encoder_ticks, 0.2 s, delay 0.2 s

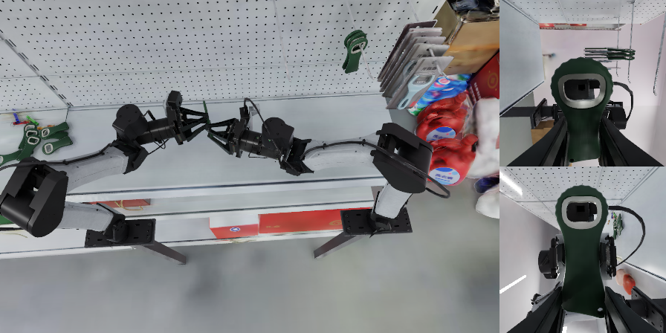R joints 65 102 57 43 -5 91, 211 87 240, 34 94 -3, -3 -2 -100, 36. L joints -31 79 31 50 48 -92, 249 107 239, 20 -98 1, 1 2 100, 31. Camera -187 -3 928, 39 -1 -92, -4 -100 -1
2786,3205,2694,2540,1992,3085,36,1698,2948,2396,2614,2595,1004,31

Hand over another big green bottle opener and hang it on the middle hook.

2781,3189,2675,2545,1989,3078,0,1725,2930,2383,2607,2620,1003,52
